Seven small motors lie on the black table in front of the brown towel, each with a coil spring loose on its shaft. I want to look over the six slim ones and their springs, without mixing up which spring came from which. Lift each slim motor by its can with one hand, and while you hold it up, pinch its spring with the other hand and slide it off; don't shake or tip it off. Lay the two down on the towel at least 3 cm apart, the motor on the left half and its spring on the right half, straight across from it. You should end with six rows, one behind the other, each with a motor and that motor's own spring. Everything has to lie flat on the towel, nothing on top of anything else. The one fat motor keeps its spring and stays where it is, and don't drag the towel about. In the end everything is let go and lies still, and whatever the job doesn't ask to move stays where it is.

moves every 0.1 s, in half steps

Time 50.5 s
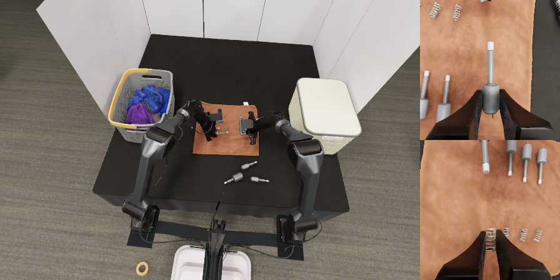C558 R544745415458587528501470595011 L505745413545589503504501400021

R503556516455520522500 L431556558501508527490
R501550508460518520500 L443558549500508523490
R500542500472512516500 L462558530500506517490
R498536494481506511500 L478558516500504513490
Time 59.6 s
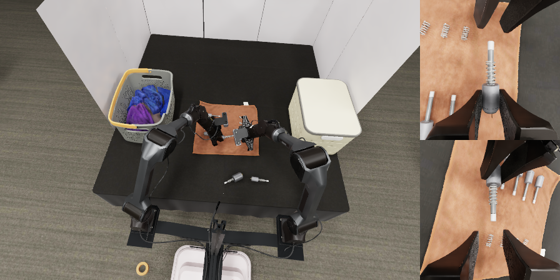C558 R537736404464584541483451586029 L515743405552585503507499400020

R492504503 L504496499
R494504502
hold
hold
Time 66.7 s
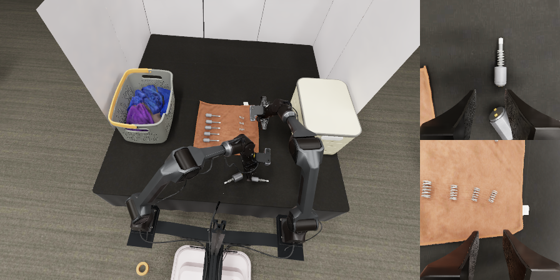C558 R561737435473585545503454588030 L550744362533594498486503401036

R505494509 L536534462
R505496507 L515532482
R501498504 L505518496
L505506502
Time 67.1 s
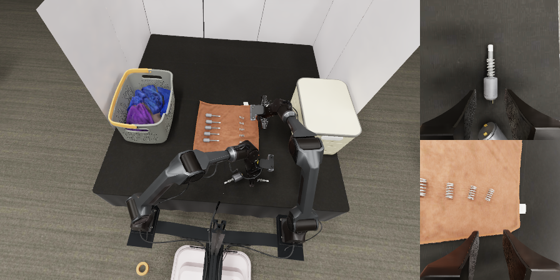C558 R562736436474584547503452588030 L554750357531595497485502401036

hold
hold
hold
L504516499
L505532496
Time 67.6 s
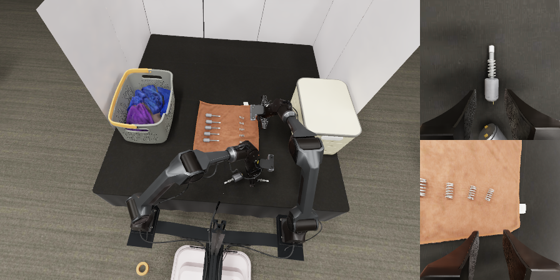C558 R562736436474584547503452588030 L554751357532595497486502401036

L503542497
L502546495
L502534493
L504522492
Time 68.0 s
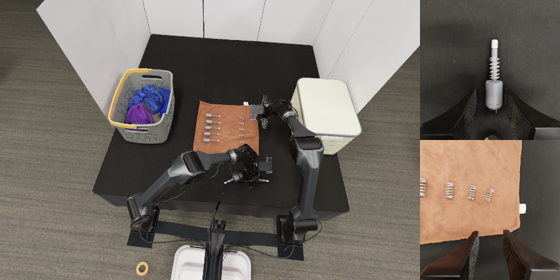C558 R562736436474584547503452588030 L554757358531595498487502401036

L504510492
L504504492
L504502492500502500494
L504500492500502500494
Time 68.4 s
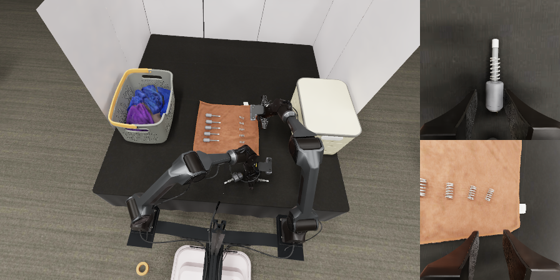C558 R562736436474584547503452588030 L554758358531595498487502401032

L504500492500500500491
L502500495500500500493
L501500497500500500484
L500500500500500500487
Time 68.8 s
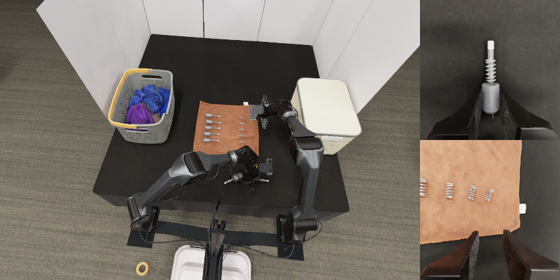C558 R562736436474584547503452588030 L554758357531595498486502401021

L500490500500500500492
L500480500500500500492
L494454500499498498492
L488428502
L447418512497494492490
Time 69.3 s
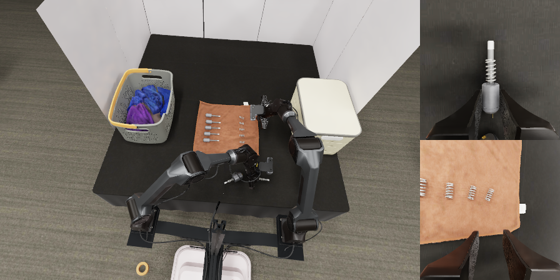C558 R562736436474584547503452588030 L554756357532595498486503401021

L409420523499490490490
L380440539497488486490
L376452558499486484490
L381464573500486481490
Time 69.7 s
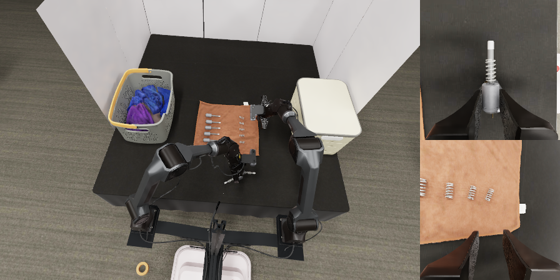C558 R562736436474584547503452588030 L533746361536593497493500400021

L387468584500486481490
R490500482500496500500 L404474601502488480490
R479500465500492500500 L416478612502488480490
R455500420500484500500 L441480624502488482490
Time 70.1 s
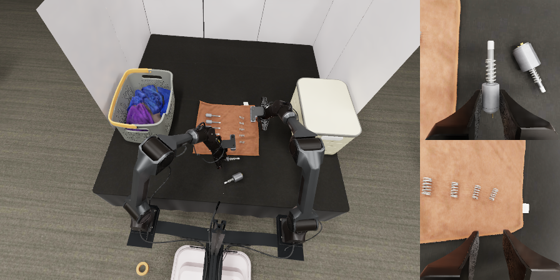C558 R561737433474585546502452588030 L517743378545589501501500400021

R428494383502478499500 L460484628500490483490
R409492360503472501500 L485488615497492486490
R401490355503472501500 L499492596494494489490
R409496379503476501500 L506494561495498491490
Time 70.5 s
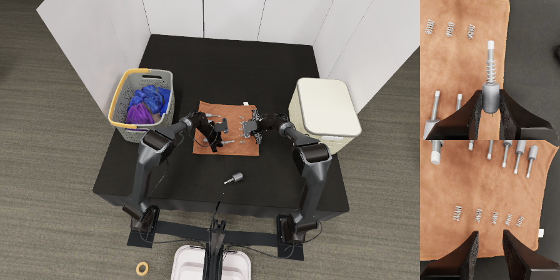C558 R547736411467585542488452587030 L514743398550586505507501400021

R416498404503480501500 L509492537495498493490
R434502445503488501500 L506492517494500496490
R450504471 L504492505
R473502488 L502492499
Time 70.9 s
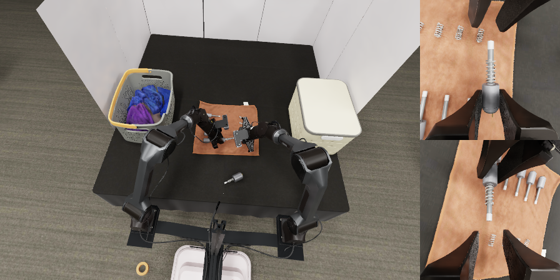C558 R537736403464584541483451585030 L515743402552586504507500400021

R489502493 L499492498
R497504492 L499490498
R500504494 L501490497
R499504492 L502492499
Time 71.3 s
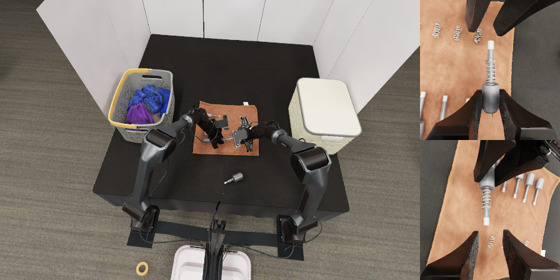C558 R536736403464583542484450585030 L515743401552585502507499400021

R499504492 L500494500
R500504494 L499496503
R499502496
hold
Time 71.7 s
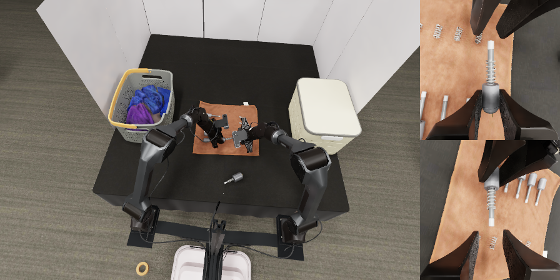C558 R536736402464584541483451586030 L515743401552585502507498400021

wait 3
R485500499
R470504500501502502500
R456508501
R448512501
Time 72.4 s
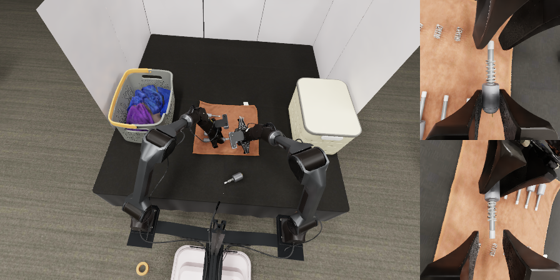C558 R531737401464584541484451586030 L515743401552585502507498400021

R453514504
R459512504
R470508506
R479506505
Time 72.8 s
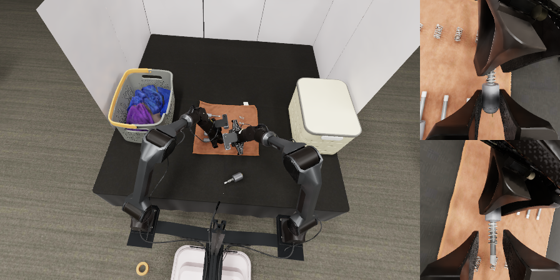C558 R525738400464584541484451586030 L515743401552585502507498400021

R489504506501502502494
R494504506501500502494
R498504507500500500490
R500504506500500500493
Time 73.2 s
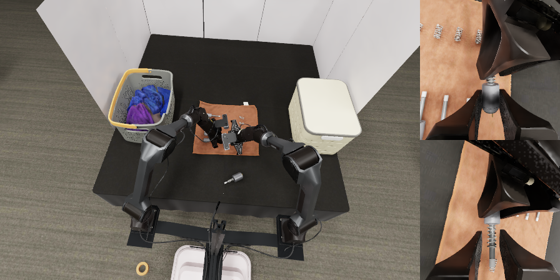C558 R524738401464584542484451585020 L515743401552585502507498400021

R500504506498500501487
R500504506498500501490
R504502505
R509502501
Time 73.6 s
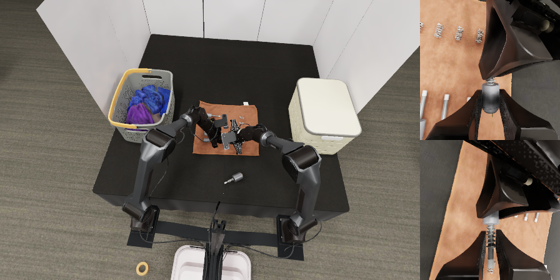C558 R524738401463583542483450585011 L515743402552585502507498400021

R526498502
R539496501
R556492504
R566490502
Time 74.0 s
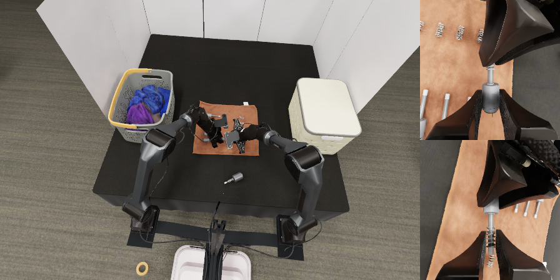C558 R528737402463583541483450585011 L514743402552585503508498400021

R571488503
R570488501 L501498497
R564506490484510508500 L485502494501502504490
R559526482467518516500 L468508494501504508490
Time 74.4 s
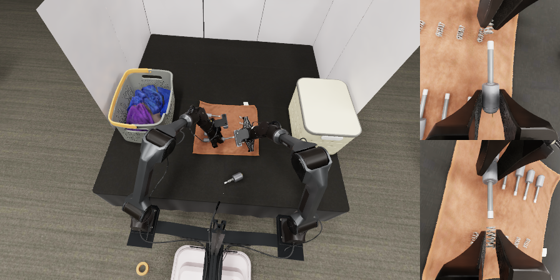C558 R538736403463583541485451586011 L514743402552585503508498400021

R541552467453524523500 L434524493502506518490
R523572456444526528500 L404538493505510528490
R508574461446524527500 L395550496507510532490
R500566468450522528500 L402556498506510530490
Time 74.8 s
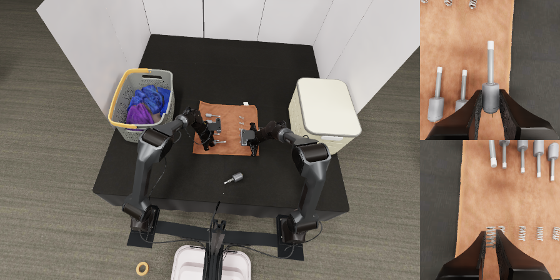C558 R544748398457587523505477597011 L502749400541591500503498400021

R497552480463516521500 L433556502506508523490
R495544487474512516500 L460554506506506517490
R497532491484508510500 L479544507506504511490
R496522495491504505500 L487540505505502507490
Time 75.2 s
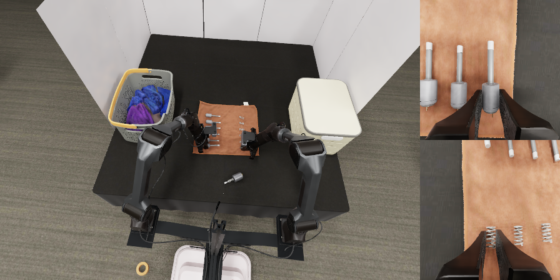C558 R544756397452586515513490599011 L495754400534594500501500400021

R498510494495500504500 L490528501
R499502496 L492520501
L494516502
L494514502
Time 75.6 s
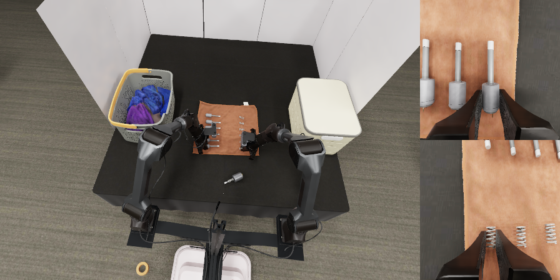C558 R544757396452586514513491599011 L495756400534594501501501400021

L494514500
L494512500
L494512500
L496508499
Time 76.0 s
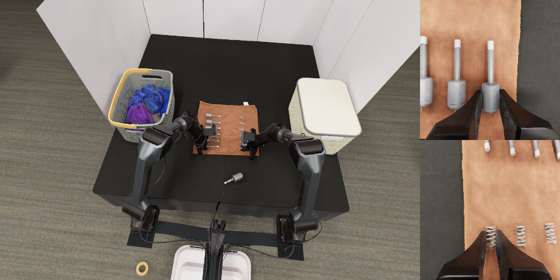C558 R544757396451586514514491599011 L494757400533594502501501400021

L498504501
hold
hold
R500500500500500500510 L502498499500500500514
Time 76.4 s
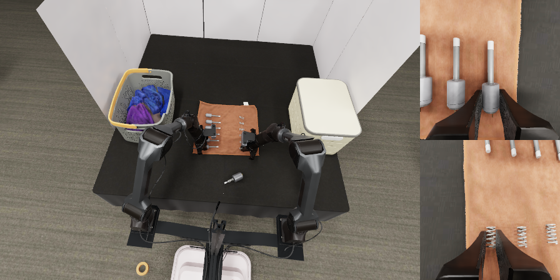C558 R544757396451586514513492599013 L494758400533595502500501400022

R500500500500500500510 L502498499500500500508
R500494500500500500507 L500492500
R500486500 L500486500
R501466497 L500466500
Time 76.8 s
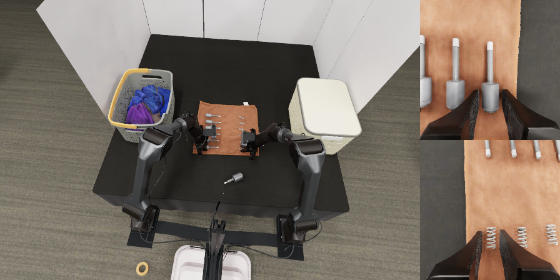C558 R543756396450586513513493599021 L494757400532595502500502400028

R501448497 L501446502
R506420504 L499416509
R510404511 L496398514
R515406520502500499529 L492400520497498499522
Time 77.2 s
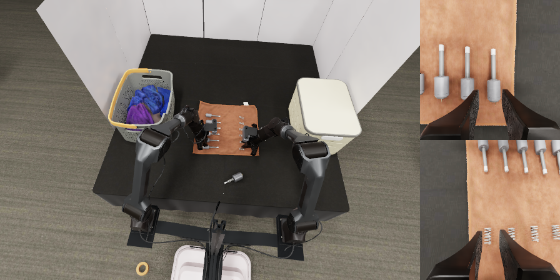C558 R544745397450585513513493599027 L495747402533594502499503400034

R520416527501502497529 L487408524497498499522
R519440523501502497516 L484432520498498501511
R516458516 L484452516
R511476507 L487470506
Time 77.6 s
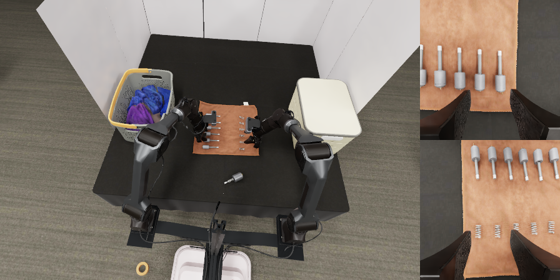C558 R546736401450585513513493599049 L494737406533594502498503400050

R507486502 L492480501
R504490501 L494486500
R505490502 L494486500
R505490502 L494486500
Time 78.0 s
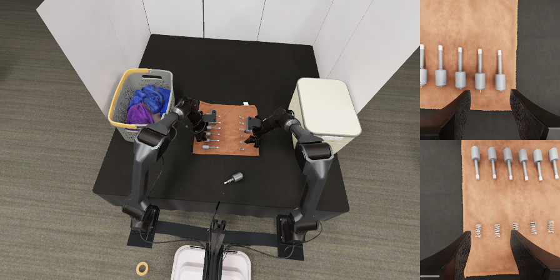C558 R546736401450586513513493599049 L494737406532595502498502400050

R505490502 L494488500
R503492501 L494488502
R503494501 L496490501
L498494501
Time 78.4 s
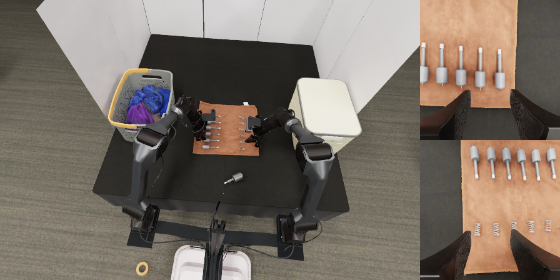C558 R546735401450586514514492599049 L493736406533595502499502400050

hold
hold
hold
hold
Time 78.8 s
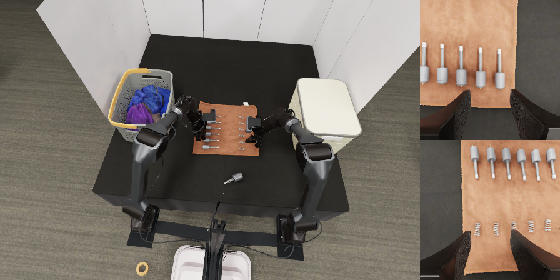C558 R546734401451586514514492599049 L493735406533595502499502400050

hold
hold
hold
hold
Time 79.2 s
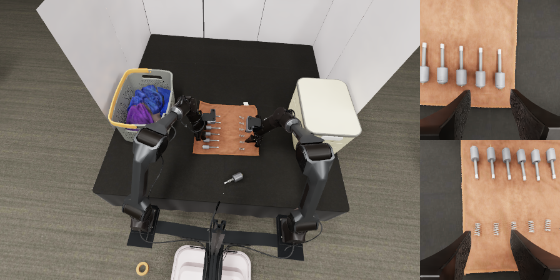C558 R546734401451586514514492599049 L493735406533595502499502400050

hold
hold
hold
hold
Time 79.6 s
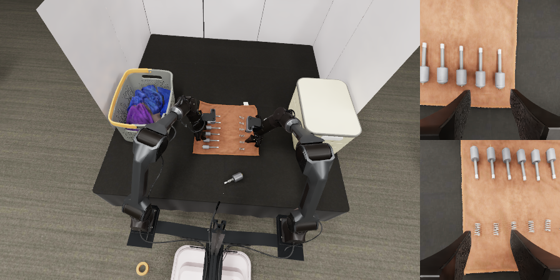C558 R546734401451586514514492599049 L493735406533595502499502400050

done
